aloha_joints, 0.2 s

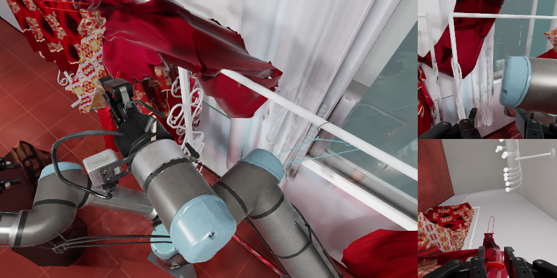R joints 163 -93 58 -140 -99 99, 79 313 2013, 45 89 -6, 16 -1 99, 29. L joints 36 -133 -15 -189 77 -5, -91 705 1598, 70 -60 -38, -65 -76 0, 54. Camera -127 -2 2360, 48 26 -83, 48 -88 0
[0.627, -2.323, -0.267, -3.297, 1.350, -0.091, 0.62, 2.842, -1.630, 1.004, -2.450, -1.733, 1.732, 0.34]

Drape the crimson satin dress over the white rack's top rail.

[0.627, -2.323, -0.267, -3.297, 1.350, -0.091, 0.62, 2.847, -1.633, 1.019, -2.465, -1.737, 1.727, 0.00]
